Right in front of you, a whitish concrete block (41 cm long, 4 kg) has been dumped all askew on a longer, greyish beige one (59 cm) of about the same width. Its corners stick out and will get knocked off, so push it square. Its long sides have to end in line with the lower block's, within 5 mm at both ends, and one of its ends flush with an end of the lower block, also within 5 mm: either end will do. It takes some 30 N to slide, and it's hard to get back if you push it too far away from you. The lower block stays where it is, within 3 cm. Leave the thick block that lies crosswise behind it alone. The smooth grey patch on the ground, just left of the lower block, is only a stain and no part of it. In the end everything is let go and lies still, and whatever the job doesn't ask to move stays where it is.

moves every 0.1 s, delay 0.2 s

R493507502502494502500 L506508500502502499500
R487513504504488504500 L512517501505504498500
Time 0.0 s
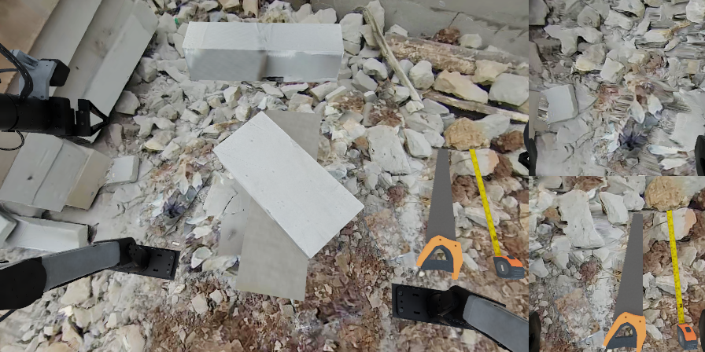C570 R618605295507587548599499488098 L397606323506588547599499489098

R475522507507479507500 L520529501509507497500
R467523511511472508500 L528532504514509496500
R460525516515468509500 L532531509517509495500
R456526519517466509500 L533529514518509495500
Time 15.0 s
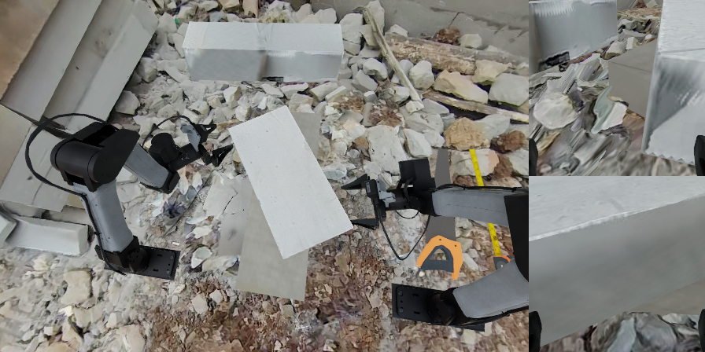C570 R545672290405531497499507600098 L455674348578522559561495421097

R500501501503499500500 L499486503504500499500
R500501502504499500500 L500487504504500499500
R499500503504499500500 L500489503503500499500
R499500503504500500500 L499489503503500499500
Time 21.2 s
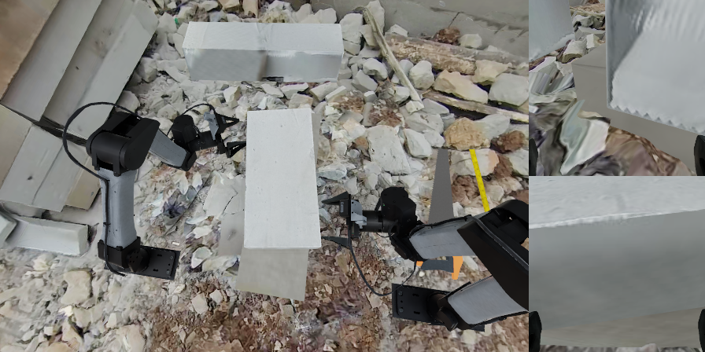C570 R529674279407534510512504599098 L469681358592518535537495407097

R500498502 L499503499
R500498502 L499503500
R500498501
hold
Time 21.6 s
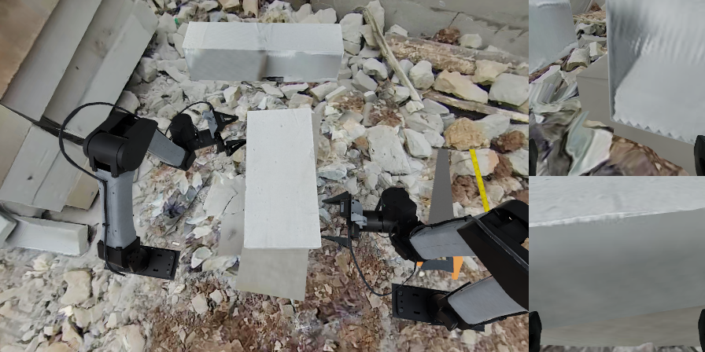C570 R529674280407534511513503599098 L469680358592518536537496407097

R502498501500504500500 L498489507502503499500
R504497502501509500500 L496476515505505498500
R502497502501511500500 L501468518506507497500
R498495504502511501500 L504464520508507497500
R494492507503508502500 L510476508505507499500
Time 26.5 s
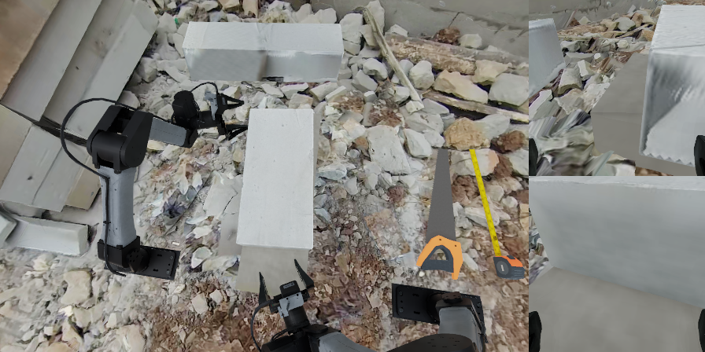C570 R497675248467522592594501534098 L472674368597513520521498402097

R503498502504502498500
R502498501
hold
hold
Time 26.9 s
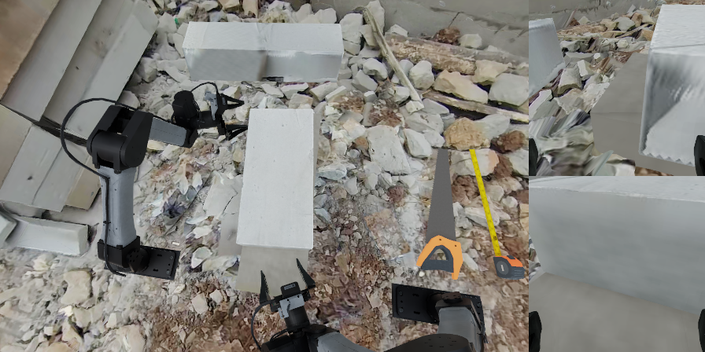C570 R498675249470518594595498531098 L472674368597513520520498402097

hold
hold
R496499506 L502499499
R494497512499500500500 L503499499
R495498516 L504499499
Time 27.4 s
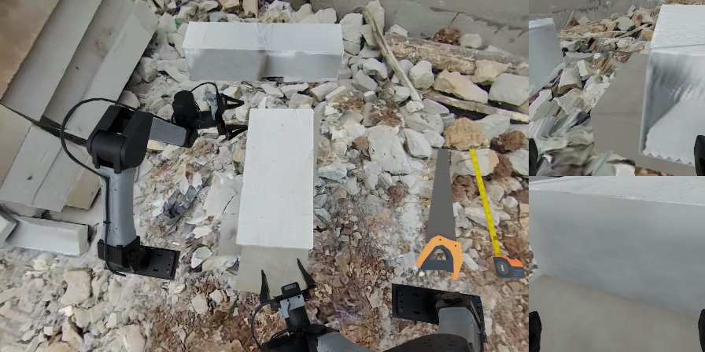C570 R498674249470518594595497531098 L472674368597513520520498402097

R498500518 L505499499
R501502515498499499500 L507499499
R501501513498499499500 L509498498
R504499518499502500500 L514498495500501500500
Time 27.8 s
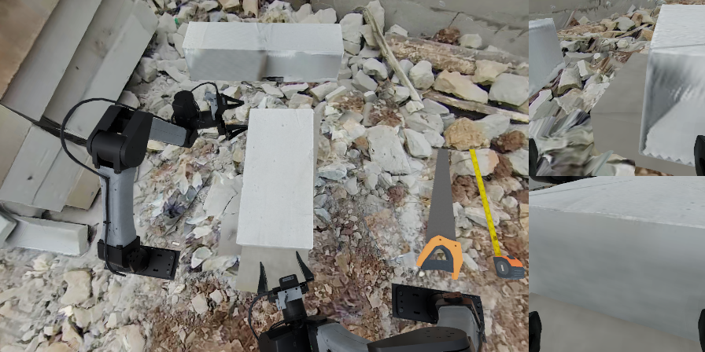C570 R498673256474516595596496527098 L472674368597513520520498402097

R509498526500506499500 L517497492501503500500
R513497534501509499500 L518497492501503500500
R517496541501512498500 L519496491501503500500
R520496547501514498500 L524496495501505499500
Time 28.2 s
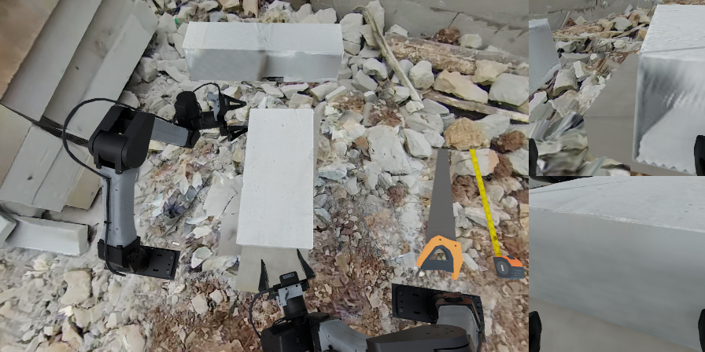C570 R498673256473516595596496528098 L474674367597513519519498402097

R522495554502515498500 L530496498501506499500
R522495557502516498500 L535496503501507499500
R522496558501516498500 L537497502500507500500
R500500500500500500500 L500500500500500500500
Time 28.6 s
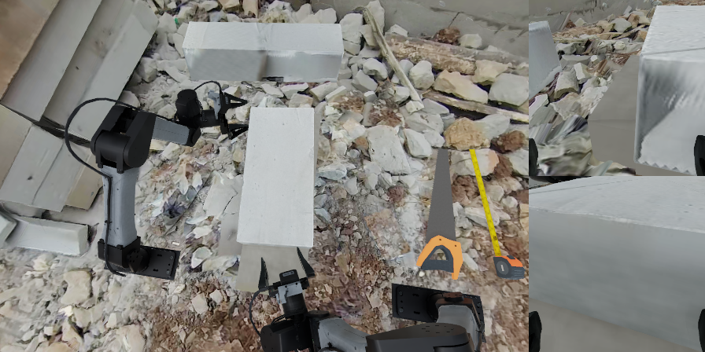C570 R499673259475516596597496526098 L476673370598512518518500402097

R500500500500500500500 L500500500500500500500
R500500496 L501500497
R501500497 L503495501
R501500497 L503495501
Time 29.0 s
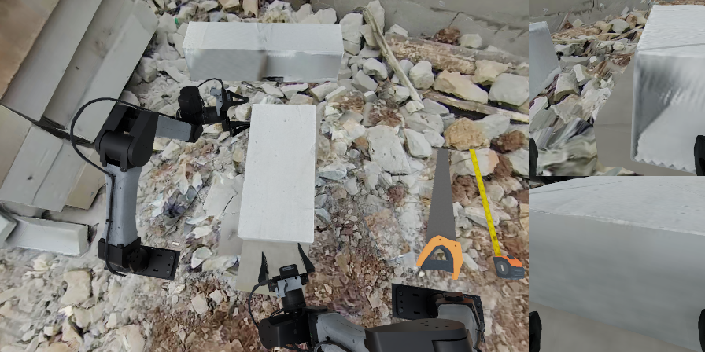C570 R499673260478516596597494524098 L476674371598512516516498401097

R502501499 L503495501
L503496500
L503496500
L503496500
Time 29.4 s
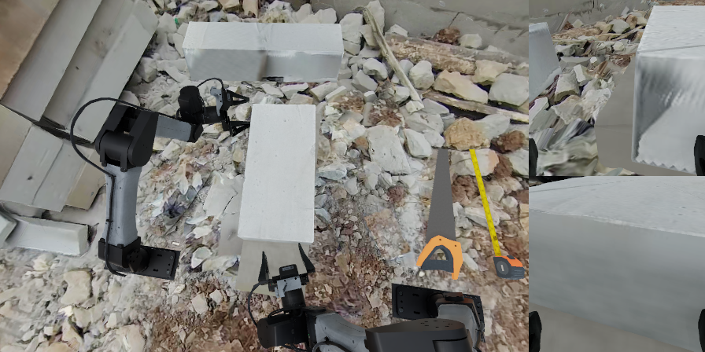C570 R500673260479516596597493522098 L476674371598512516516499401097

R500499499498498503500 L503496498500498500500
R501498500497496504500 L504497497500496501500
R505497509497499503500 L510496493500498501500
R507495517498502502500 L517494487500501500500
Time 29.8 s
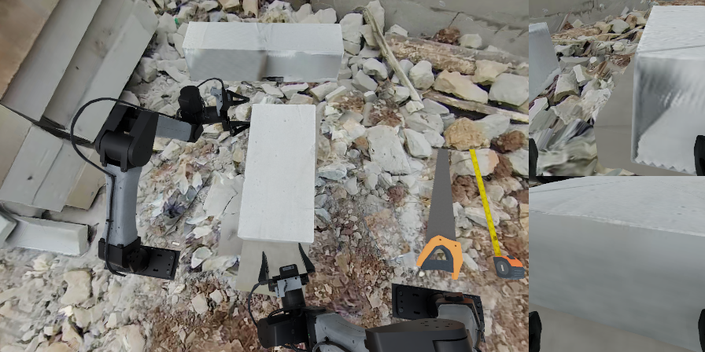C570 R500673260478516596597495523098 L476674371598512516516499401097

R506491522499504502500 L523490484501503499500
R509490528499506502500 L529490480502505499500
R511490534499508502500 L536490483502507499500
R513490539500510501500 L543489485502509499500
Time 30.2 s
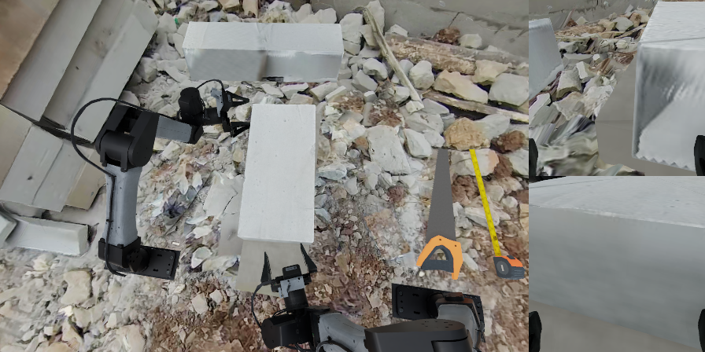C570 R501674260477516596597495524098 L476675371597513518519498402097

R513490543500511501500 L548489489502510500500
R514490546499512501500 L552490492502511499500
R515490547500513501500 L553493491501512499500
R515491546500513501500 L552496489500512499500
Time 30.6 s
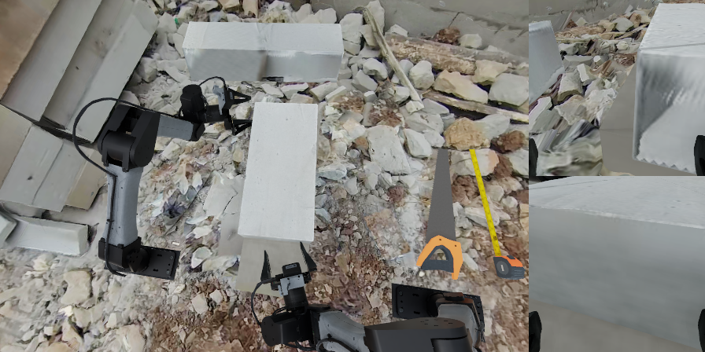C570 R501674262479516596597496522098 L479673374598513517517499402097

R515491541500512500500 L546499483498511500500
R515491537500511500500 L540501477498510500500
R509493524500506500500 L527503480497507500500
R503495514499503500500 L517504487497505500500
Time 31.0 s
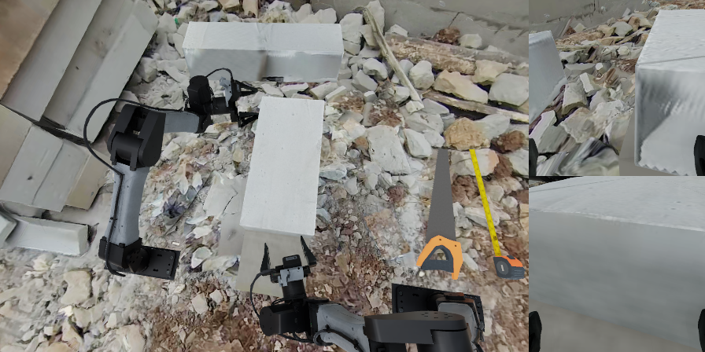C570 R501673266482517597598497519098 L484672378598512515515501401097

R498496505499500501500 L509504492497503500500
R494497496498497501500 L502504497497501500500
R494497497498497501500 L503504497
R495497498498497501500 L504504496
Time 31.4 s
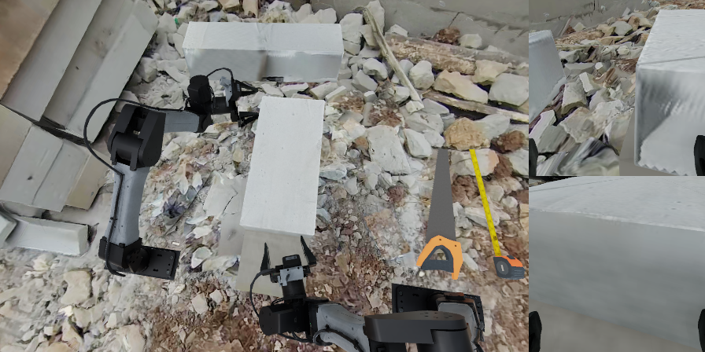C570 R501673266482517597598497519098 L484672378598513515515501401097

R495497499498497501500 L504504496
R495497499498497501500 L504504496
R495497499498497501500 L504504496
R495497498498497501500 L504504496
R496498498498498501500 L503504496
R498497499 L503504496
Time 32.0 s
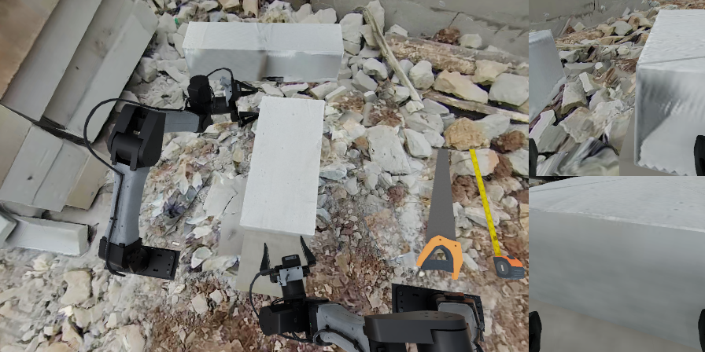C570 R500673266481517597598496520098 L484672378598513515515500401097

R499497500 L503504497
R499497500 L503503497
R500498500 L503503497
L503503497
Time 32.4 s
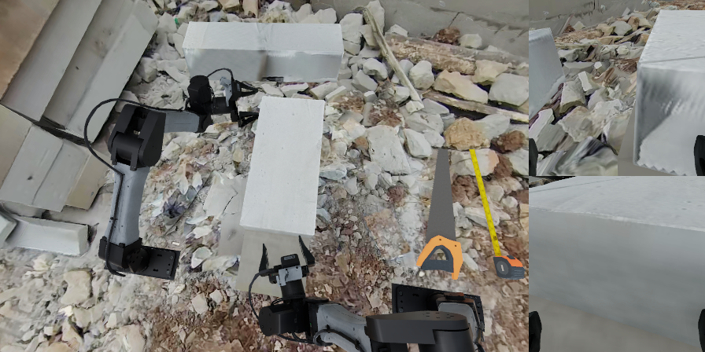C570 R500673265479518596598498521098 L484672378598512514514499401097

L503503497
L503503497
L502503497
L502503497
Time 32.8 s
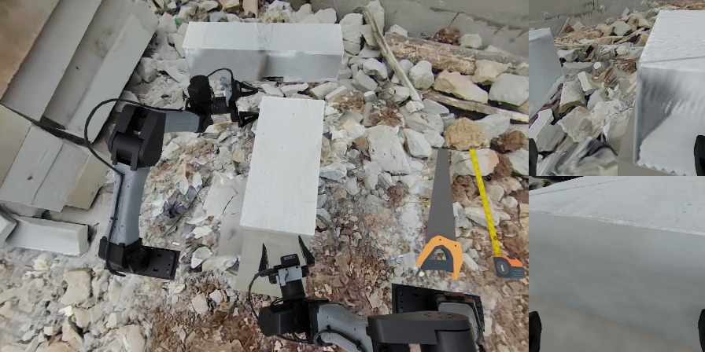C570 R500673265479518596598497521098 L484672378598512514514499401097

L502503497
L502503497
L502502497
L502502497
L502503498
L502502498
L502502498
L502502498
R501500500 L502500499
R502500501501501500500 L502498500
R508498511502505500500 L504498499
R514497521502509499500 L507498497
R519495530503512498500 L508498496500501501500
R524494537504515497500 L510497494
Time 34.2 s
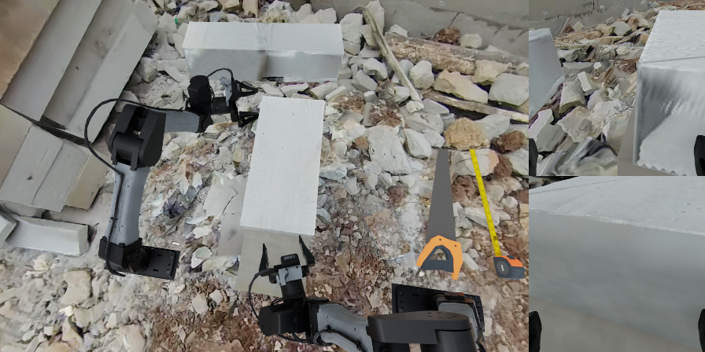C570 R500673266480519596598498521098 L484672378598512514514499401097

R527494543505515496500 L512497497500502501500
R529493548505517496500 L513497500
R529493550504516497500 L513497503
R529493552504516497500 L513497506
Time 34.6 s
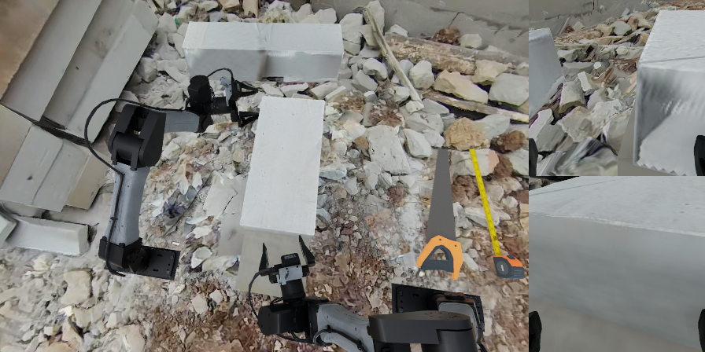C570 R500673266480519596598498521098 L484672378598513514514498401097

R529494549504516497500 L512496503
R528494546504515497500 L511496500
R519496531503511497500 L508496499
R511498518502506498500 L505496499
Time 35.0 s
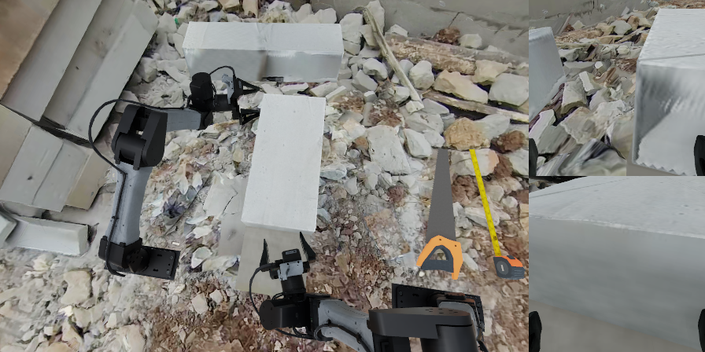C570 R501672268481519596598499520098 L485673381598513514514498401097

R505500507502502499500 L505496499
R499502497501498499500 L506496499
R499501498 L506496499
L506496499
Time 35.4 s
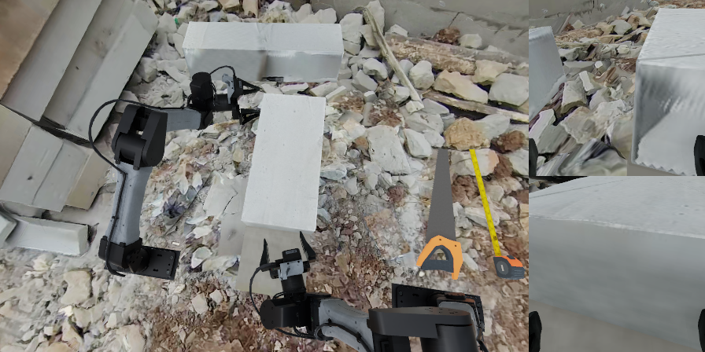C570 R501672268480518596598499520098 L485673381598513513514498401097

L506496499
R501502500 L506496499
R501502500 L505496499
R501502500 L506496499
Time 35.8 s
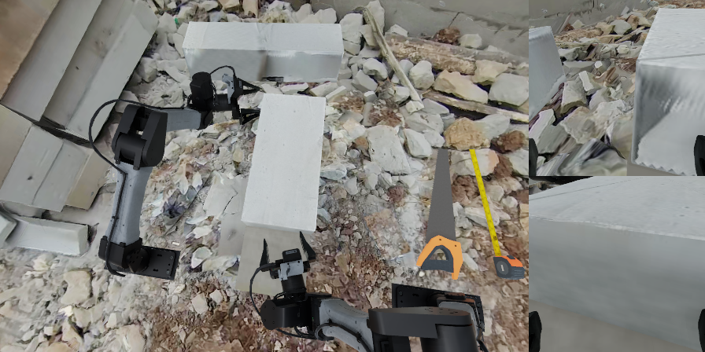C570 R500672268480518596598499520098 L485673381598513513513498401097

R501503500 L506496499
R501503500 L506496499
R501503500 L506496499
R501503500 L506496499
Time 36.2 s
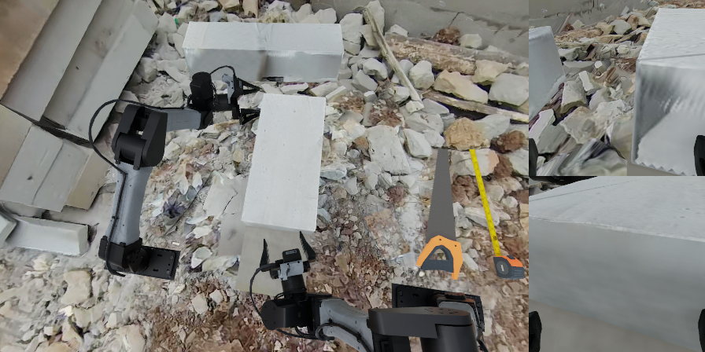C570 R500672268480518596598499521098 L485673381598513513513498401097

R501503500 L506496499
R501503500 L506496499
R501503500 L506496499
R502501501 L503496500501500500500
R502500501500501500500 L501497501501499500500
R506498512500504500500 L502497500
R510496522501508500500 L503497500
R514494529501510500500 L504496499
R517493536501512500500 L504496499
R518492539501513500500 L504497499
R519492542501513500500 L505496500
R519492542501513500500 L505497500
R519492543501513500500 L505497501
R518492542501513500500 L505496501
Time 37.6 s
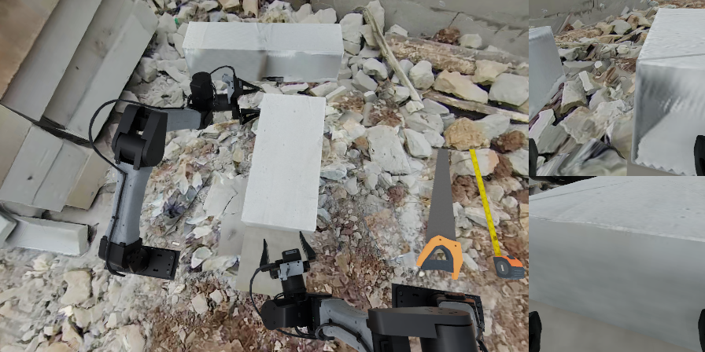C570 R500672268480518596598499521098 L485673381598513513513498401097

R519492542501513500500 L505496501
R513494531501509500500 L505496501
R508496519500506500500 L505496501
R504498509500502500500 L505496501
R500500498500499500500 L505496501
L505496501
L505496501
L505496501
L505496501
L505496501
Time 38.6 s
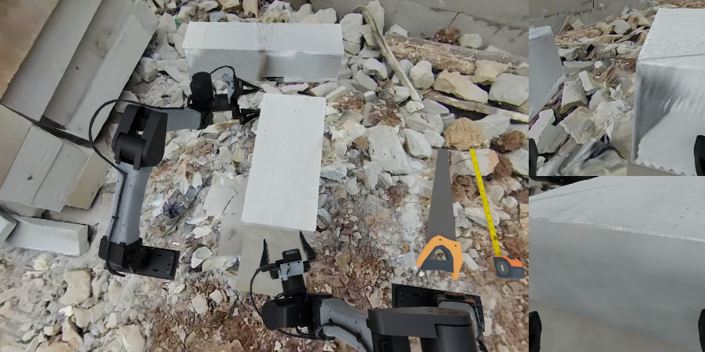C570 R500672268480518596598499521098 L485673381598513513513498401097

L505496501
L505496501
L505496501
L505496501
L505496501
L505496501
L505496501
L505496501
R500499501 L503496501
R501499502500501500500 L501496500
R506498513500505500500 L503496500
R510496524501508500500 L504497499
R514494532501511500500 L505497498
R518493539501513500500 L505496498
R519492542501514500500 L506497498
R520491545502514501500 L506496499501500500500
R520491546501514501500 L506496500
R519491546501514501500 L506496500
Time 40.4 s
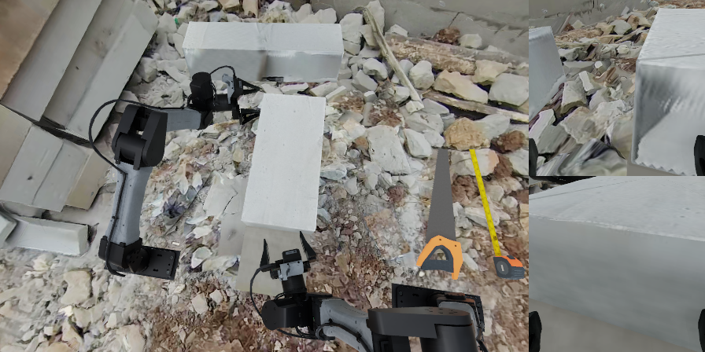C570 R501672268480518596598498521098 L485673381598513513514498401097

R519491545502514501500 L506496500
R519491543502514502500 L506496499
R513493530501510502500 L506495499
R507496517501506501500 L506495499
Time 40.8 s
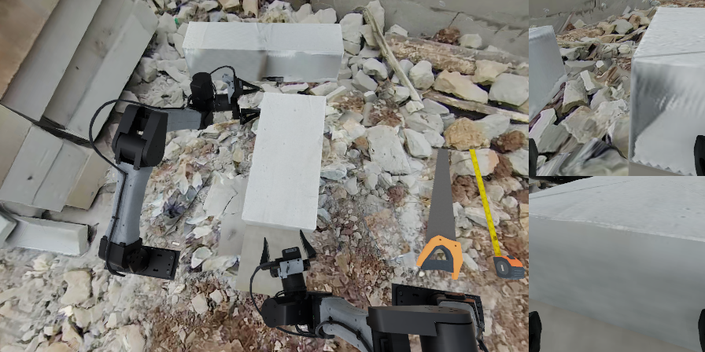C570 R501672270480518596598497520098 L485673381598513514514498401097

R502498505500502501500 L506495499
R498500494500499501500 L506495499
R499500495 L506495499
R499500497 L506495499
R499500497 L506495499
R499499497 L506495499
R499499497 L506494499
R499499497 L506495499
R499499497 L506495499
R499499498 L506495499
L506495499
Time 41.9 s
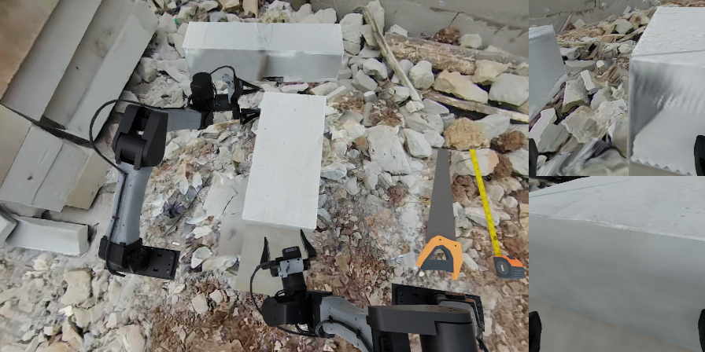C570 R501672270481518596598497520098 L485673381598513514514498401097

R499498499 L506495499
R499498499 L506495499
R499498500 L506495499
R499498499 L506495499
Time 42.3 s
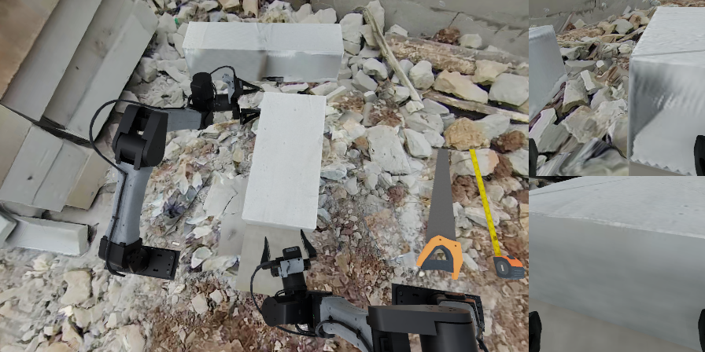C570 R501673270481519596598497520098 L485673381598513514514498401097

R497497488 L494493501
R495495476 L482492502
R493482465 L470478504
R494468462 L458465506
R500461473 L455453511
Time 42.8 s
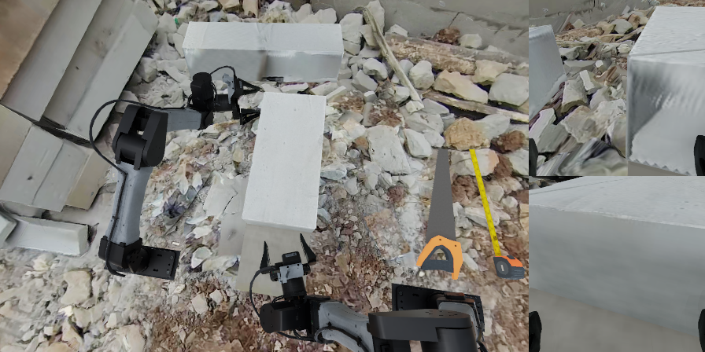C570 R499672263479518596598498522098 L485674380598514511512497401097

R506460484501503499500 L456436517505497498500
R512475495501503496500 L462439520508495498500
R513488500501502495500 L470453516507496498500
R510495503501502496500 L475468513505496499500
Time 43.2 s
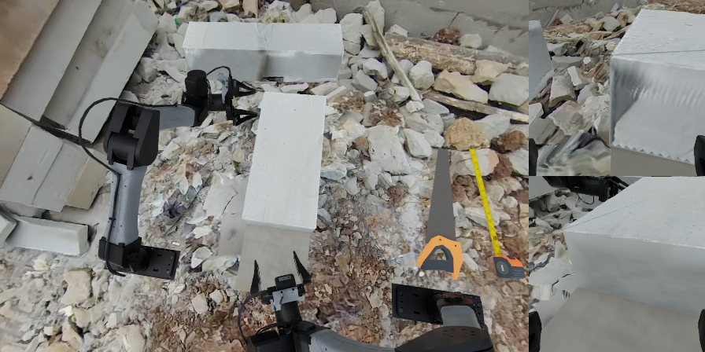C570 R496661254478518596598502522098 L479667379599514508509494401097

R506495503 L476477513504495499500
R503494503 L476476514504495499500
R502493502 L476475514505495499500
R500493502 L480476512505496499500
